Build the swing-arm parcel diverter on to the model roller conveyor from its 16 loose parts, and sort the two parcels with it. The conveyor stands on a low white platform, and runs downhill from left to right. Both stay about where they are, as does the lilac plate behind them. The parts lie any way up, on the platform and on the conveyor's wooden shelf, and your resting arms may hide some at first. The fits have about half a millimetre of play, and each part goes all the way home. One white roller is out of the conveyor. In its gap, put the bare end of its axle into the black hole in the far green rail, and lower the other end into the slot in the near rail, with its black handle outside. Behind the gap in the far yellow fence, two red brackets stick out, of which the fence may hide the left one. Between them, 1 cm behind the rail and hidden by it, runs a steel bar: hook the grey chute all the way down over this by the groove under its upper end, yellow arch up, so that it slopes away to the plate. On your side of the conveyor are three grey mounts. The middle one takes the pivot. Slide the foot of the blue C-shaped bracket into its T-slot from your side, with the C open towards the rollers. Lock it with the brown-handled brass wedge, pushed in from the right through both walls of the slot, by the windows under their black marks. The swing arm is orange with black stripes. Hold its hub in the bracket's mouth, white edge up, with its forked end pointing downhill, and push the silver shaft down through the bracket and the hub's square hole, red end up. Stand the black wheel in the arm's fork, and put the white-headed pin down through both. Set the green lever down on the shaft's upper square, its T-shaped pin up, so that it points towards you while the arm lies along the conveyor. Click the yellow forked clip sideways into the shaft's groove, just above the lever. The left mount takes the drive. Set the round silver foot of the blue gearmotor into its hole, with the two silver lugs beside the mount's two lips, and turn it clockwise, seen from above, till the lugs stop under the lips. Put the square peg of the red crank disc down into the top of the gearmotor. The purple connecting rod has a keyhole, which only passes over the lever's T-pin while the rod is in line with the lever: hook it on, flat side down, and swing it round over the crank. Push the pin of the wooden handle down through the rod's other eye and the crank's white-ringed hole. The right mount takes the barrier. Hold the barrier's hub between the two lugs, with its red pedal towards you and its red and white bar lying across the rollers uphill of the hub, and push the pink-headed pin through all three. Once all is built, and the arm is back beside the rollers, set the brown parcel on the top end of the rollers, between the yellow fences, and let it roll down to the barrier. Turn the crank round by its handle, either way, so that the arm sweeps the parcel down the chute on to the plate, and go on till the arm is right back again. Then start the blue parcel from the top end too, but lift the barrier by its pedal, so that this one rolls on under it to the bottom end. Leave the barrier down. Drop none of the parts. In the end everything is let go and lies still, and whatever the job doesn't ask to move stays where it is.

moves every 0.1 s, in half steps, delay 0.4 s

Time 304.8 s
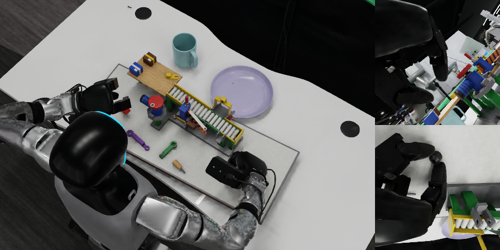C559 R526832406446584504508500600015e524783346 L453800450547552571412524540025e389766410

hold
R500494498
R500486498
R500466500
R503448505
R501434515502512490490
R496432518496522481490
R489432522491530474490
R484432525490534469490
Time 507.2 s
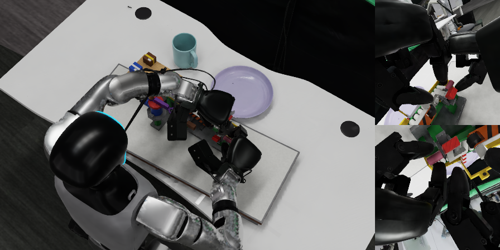C559 R526814425475566571548445568018e520787345 L516803428511598517418499557026e457752424

R509468469 L477458524496456499505
R506474479 L468452534496458499507
R499484494 L466454536496462499507
R498496502 L474464527498472500507
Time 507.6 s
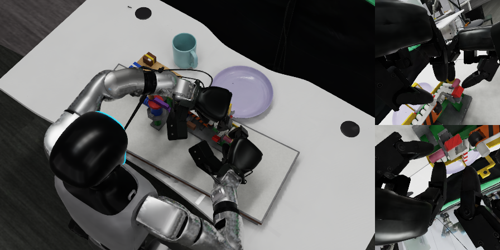C559 R527813422475566571548445568018e521786343 L514800431509597521411499545026e453748427

L471466531498474500508
L467464540498472500507
L464464544498472500506
L464472546498472500507
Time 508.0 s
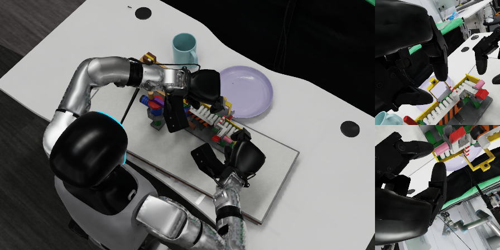C559 R528810420474566571548445568018e522784340 L509792438504597522403499524027e446742429

L459476551498470500507
L458478553498472500506
L458482554498472500507e468506506
L457488558498470500507e472510506
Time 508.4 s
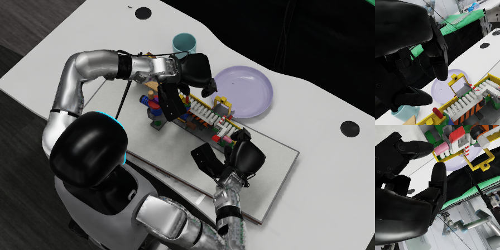C559 R528810420474566571548445568018e522784340 L503786446500598522400499507029e440738430

L461486559500472498507
L459494559502472500508
L454504562502470500507
L457508558500470500506
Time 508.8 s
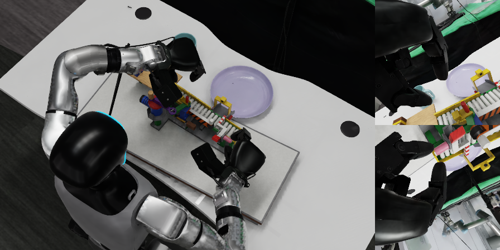C559 R528810420474566571548445568018e522784340 L493783457495598520401498485032e434737431

L455516560500470500507
L455522560500466500507
L460520555500470500506
L462526553502468498507
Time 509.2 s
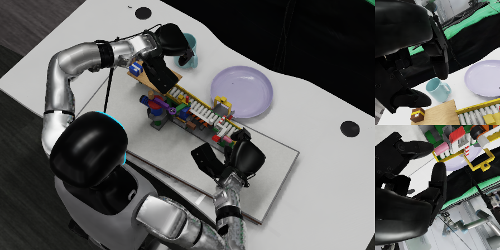C559 R528810420474566571548445568018e522784340 L487782466492598520404499470034e431738432

L462534553500466498507
L468530544500470500506
L473528539502472500506
L477528532502474498505
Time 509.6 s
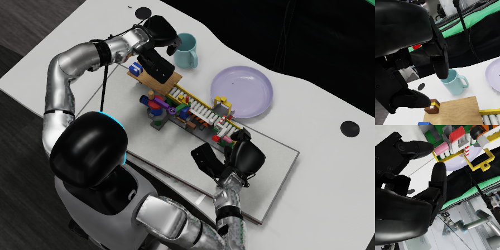C559 R528810420474566571548445568018e522784340 L478787477488598518413498451036e431742432

L478528528502474498505
L482520525502478498505
L488518518502482500505
L489518514502482500505
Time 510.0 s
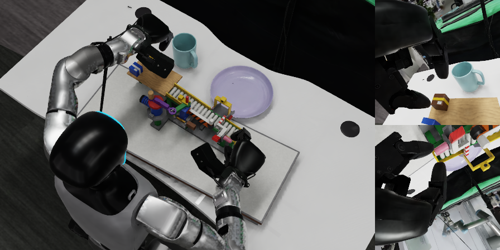C559 R528810420474566571548445568018e522784340 L474794484484598515422497437038e433747433

L490516510500484500505
L492514511500486500505
L492514511502486500505
L492516509502486500505
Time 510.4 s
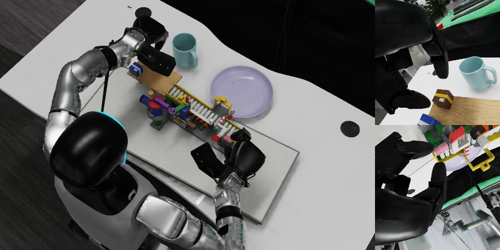C559 R528810420474566571548445568018e522784340 L472797486483598514430498428038e435751433

L490514508502486500505
L492508507502492500500
L493502505
L495502503
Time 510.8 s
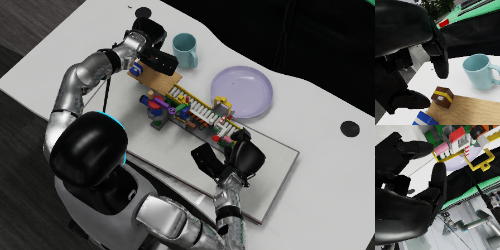C559 R528810420474566571548445568018e522784340 L471800487482598513436498423038e437753433

L496502501
L496502501
L496502501
L496502501
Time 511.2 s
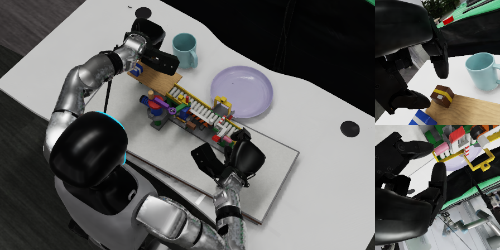C559 R528810420474566571548445568018e522784340 L471801488482598513439499421038e438754433

L498500502
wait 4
L498512502500502500500
L497520504500504500500
L499518506
L501512506
L501510506
L499510504
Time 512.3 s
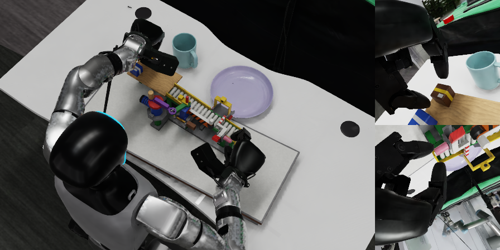C559 R528810420474566571548445568018e522784340 L470803488482598512439498421038e438755432

L499510504
L499510504
L499508504500502498493
L499504504502502498493
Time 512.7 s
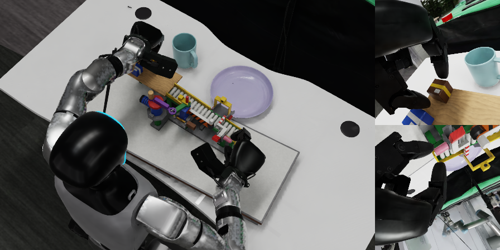C559 R528810420474566571548445568018e522784340 L469806489482598512438499422038e439758432

L500502502502502500463
L502500500502502500464
L502500500500502500477
L502500500500502500477
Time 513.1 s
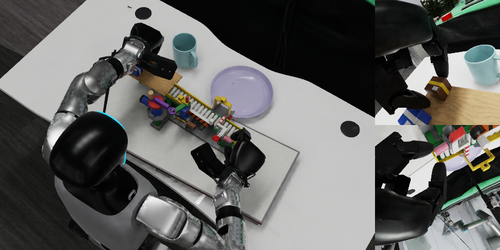C559 R528810420474566571548445568018e522784340 L469807489483598512438499422038e440760432

L500500500500500500477
hold
hold
hold
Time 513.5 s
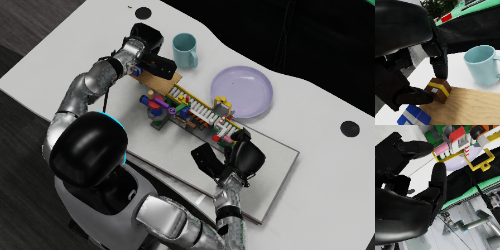C559 R528810420474566571548445568018e522784340 L469807489483598513437500422027e440760431

hold
L500492500
L500482500
L502464500
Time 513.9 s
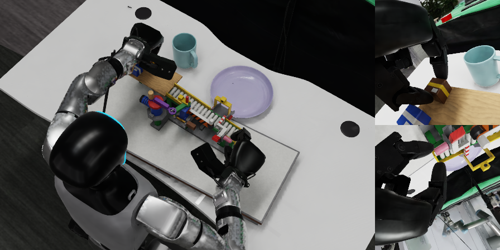C559 R528810420474566571548445568018e522784340 L469808489483598513437500422027e440760432

L502450500
L513454484504498503490
L525464468505496507490
L539480449505496507490
L545488440503496505490
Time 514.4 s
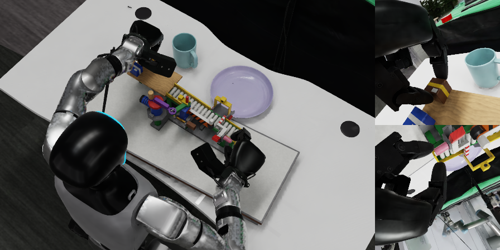C559 R528810420474566571548445568018e522784340 L469802490483598513437499422027e439756432

L541494443504494503490
L545498442
L552498439504496501490
L554496440504496501490
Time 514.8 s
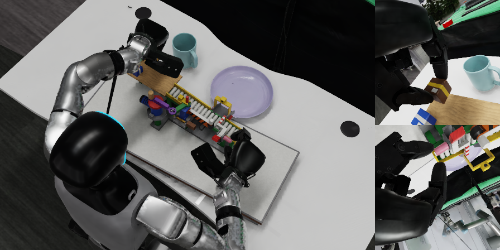C559 R528810420474566571548445568018e522784340 L475798482479597514439498421027e439750432

L546500446506496501490
L536504456506494501490
L530506463
L525506470
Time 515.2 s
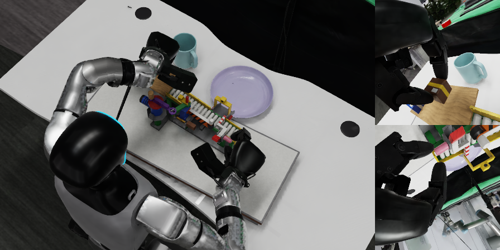C559 R528810420474566571548445568018e522784340 L483798471476596515440497420027e444749431

L517504479502496498490
L513508486
L510512492502498500490
L508514493
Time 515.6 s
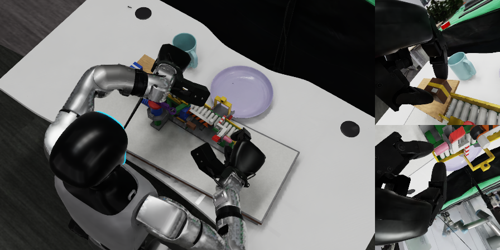C559 R528810420474566571548445568018e522784340 L488800464474595517442498419027e450750429

L508512493
L507512495504498501490
L509512494
L507508497
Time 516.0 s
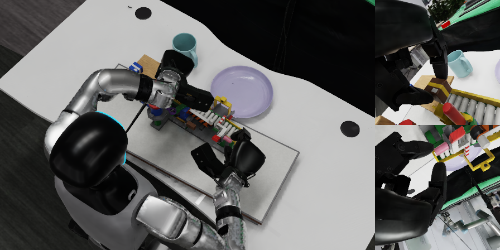C559 R528810420474566571548445568018e522784340 L490802461473595517443498418027e452752427

hold
L504498501
L504498501
L504498499
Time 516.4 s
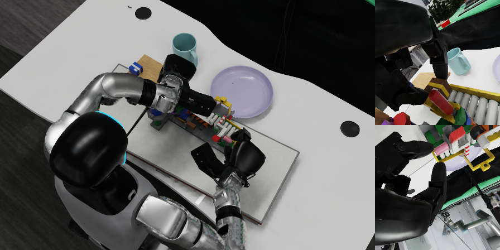C559 R528810420474566571548445568018e522784340 L491805460472594517444498417027e454754426

L504498501
hold
hold
hold
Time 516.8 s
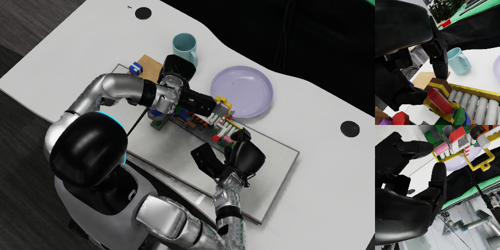C559 R528810420474566571548445568018e522784340 L491805460472594517444498417027e454754426

hold
L502498498504500503490
L507496497507500504490
L504496501505500503490
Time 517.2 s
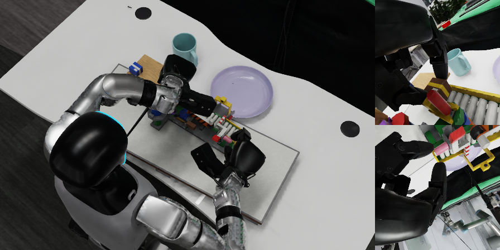C559 R528810420474566571548445568018e522784340 L491804461472594518443499418027e454755426

L499494504
L497500505
L497508505
L497508505
L497512504
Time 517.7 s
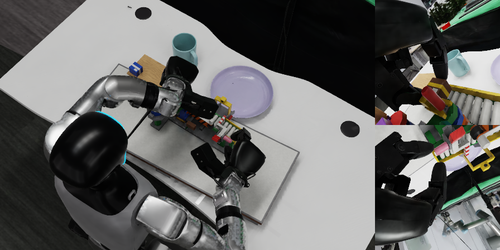C559 R528810420474566571548445568018e522784340 L492805460471594520443500418027e455755425

L498512502
L498512502
L500504502
hold
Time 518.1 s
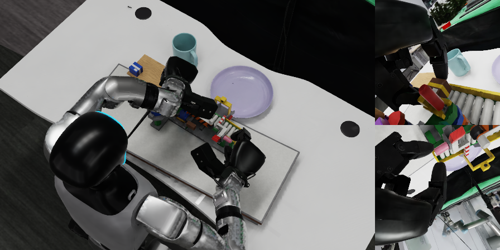C559 R528810420474566571548445568018e522784340 L492806460471594520443500418027e455756425

hold
hold
L500500502502500502519
L500500500502500502519
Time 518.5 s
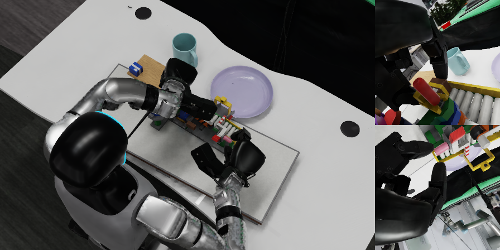C559 R528810420474566571548445568018e522784340 L492807460471594520443500418027e455757425

L498500502500500500516
L498498502500500500511
L500500500500500500508
L502500498500500500507
L500498500500500500506
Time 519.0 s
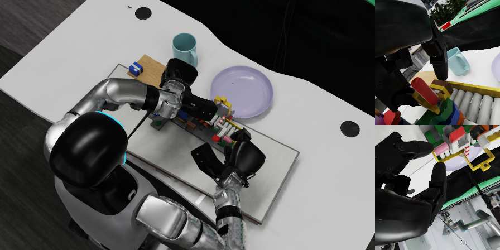C559 R528810420474566571548445568018e522784340 L491807461471593521443501418032e455757425

L500500500500500500505
L500500500500500500505
L498490502500500500505
L498482502500500500505
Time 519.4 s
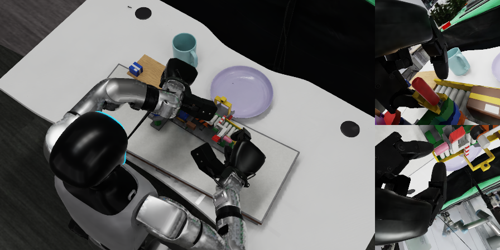C559 R528810420474566571548445568018e522784340 L491807461471593521443500418036e455757425

L496468501500500500505
L492458500498500500505
L485452495494514501500
L482450488492530500500
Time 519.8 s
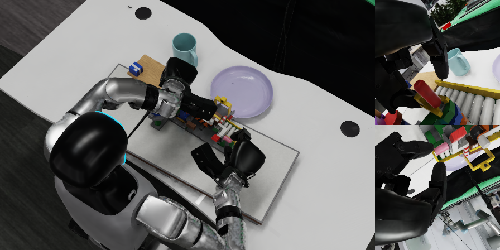C559 R528810420474566571548445568018e522784340 L492806461471593522443501418036e454755426

L477448475490542500500
L476446460490548500500
L471452451490550500496
L468462448492550500500
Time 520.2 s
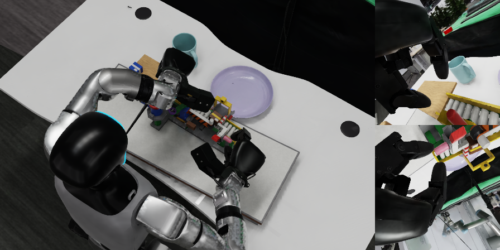C559 R528810420474566571548445568018e522784340 L489797463473593523440502420036e451749428

L466482446490550500500
L466496448490550498500
L482506459492536498500
L489516467494534499500
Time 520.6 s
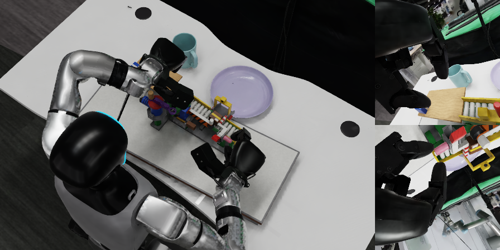C559 R528810420474566571548445568018e522784340 L482784458481595526420500440036e434736430

L489520473496532499500
L485520476496530499500
L492516480496520499500
L499518485496518499500
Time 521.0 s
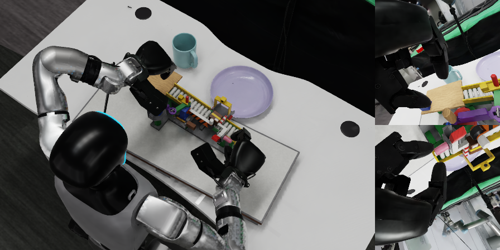C559 R528810420474566571548445568018e522784340 L476784452487596526409499459036e422733429

L500520492496516499500
L497520493496516499500
L497518495496514497500
L499518496496514497500
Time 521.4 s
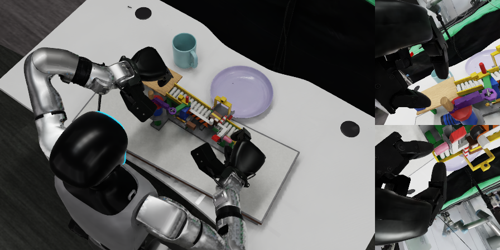C559 R528810420474566571548445568018e522784340 L474786450491596527404499472036e418733428

L499520496496514497500
L499514496496510497500
L501508496496506499500
L503504495
